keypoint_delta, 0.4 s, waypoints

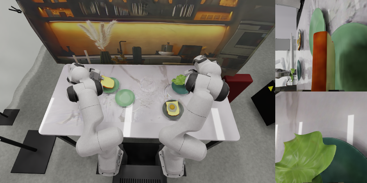R 424 1094 811, -60 79 12, 80 60 3, 8. L -347 1094 818, 89 37 -25, -36 93 9, 14. Camera 1183, -2 85 53, 100 2 0

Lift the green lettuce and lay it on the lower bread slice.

R500500500504503500497498500 L519489498513476496507464498
